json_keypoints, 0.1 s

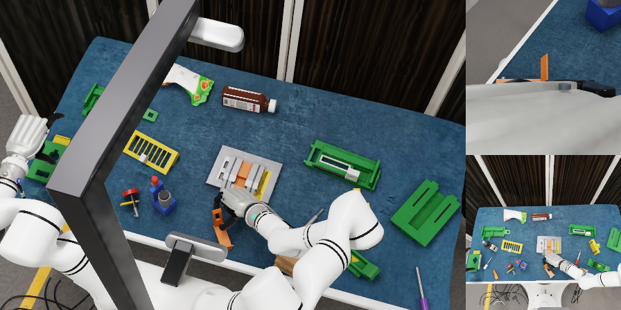R 305 -5 30, -51 50 -70, 79 59 -16, 23, tips -14 79 139, -25 119 137, -27 81 80, -45 84 77, -63 89 72. L 328 436 179, 47 -33 -82, 88 10 47, 103, tips 11 42 143, 22 165 138, 30 85 81, 49 88 78, 67 93 74. Camera -295 -242 1502, 47 16 -87, 31 -95 0
{"right": {"points": [366.2, -65.0, 114.7, 288.4, -18.0, 33.5, 322.3, 7.1, 26.7], "thumb": [-13.8, 78.6, 138.7], "index": [-25.5, 118.9, 137.5], "middle": [-27.2, 80.6, 80.3], "ring": [-45.2, 84.1, 76.9], "little": [-63.2, 88.6, 71.7]}, "left": {"points": [271.2, 476.0, 277.3, 382.0, 442.2, 208.3, 274.1, 430.1, 150.5], "thumb": [10.8, 41.7, 142.9], "index": [22.3, 165.1, 138.5], "middle": [30.4, 85.3, 81.1], "ring": [48.8, 88.4, 78.4], "little": [66.5, 93.2, 74.0]}}

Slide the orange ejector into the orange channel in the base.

{"right": {"points": [362.8, -61.5, 110.0, 285.5, -14.2, 28.7, 318.4, 10.1, 22.1]}}
